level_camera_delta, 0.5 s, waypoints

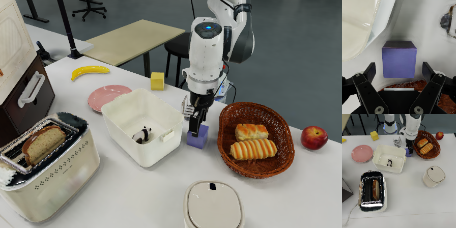R 98 557 582, 1 100 0, 40 0 92, 84. Camera 626, 0 65 76, 100 0 0

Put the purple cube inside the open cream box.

R500527500500500501499
